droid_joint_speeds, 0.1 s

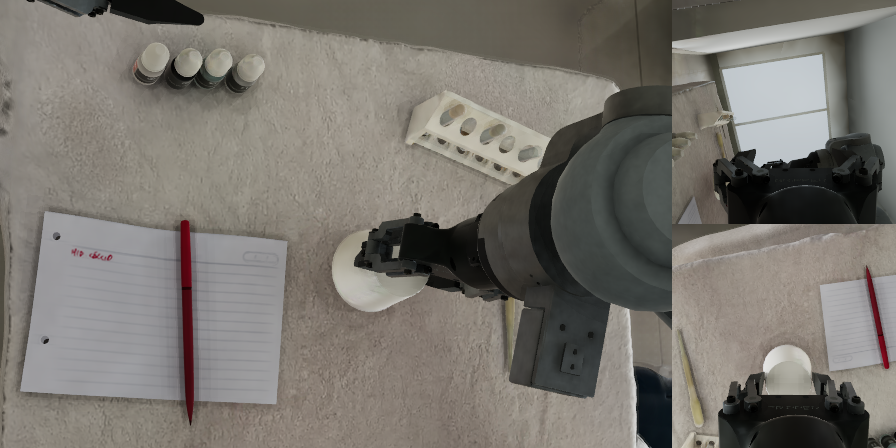R joints 25 27 -77 113 -16 34 -73, 375 -282 77, -1 0 -100, 11 99 0, 57. L joints -15 -64 104 -62 -144 31 71, 507 -83 197, -8 -99 9, -14 10 98, 92. Camera 281 24 700, 18 -37 -91, 9 -92 39

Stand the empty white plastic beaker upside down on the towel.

[-0.13, 0.03, -0.04, -0.06, -0.18, -0.03, 0.15, 0.54, 0.00, 0.00, 0.01, 0.00, -0.01, 0.00, 0.00, 0.10]
